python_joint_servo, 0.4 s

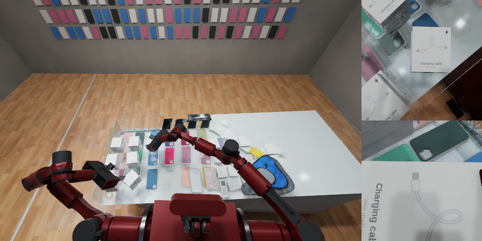R joints -1 124 0 -26 92 45 -3, 539 284 61, 33 61 -72, 88 -47 0, 76. L joints -18 30 -42 -128 64 -104 137, 251 399 207, 42 -29 -86, -57 -82 0, 91. Camera -65 34 1017, 65 3 -76, 3 -100 -2
right.servo_j([-0.014, 2.166, -0.007, -0.449, 1.600, 0.793, -0.051])
right.gripper.move(0.076)
left.servo_j([-0.312, 0.528, -0.741, -2.230, 1.123, -1.815, 2.386])
left.gripper.move(0.091)

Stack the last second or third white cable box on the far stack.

right.servo_j([-0.014, 2.168, -0.014, -0.450, 1.594, 0.790, -0.033])
right.gripper.move(0.092)
left.gripper.move(0.092)
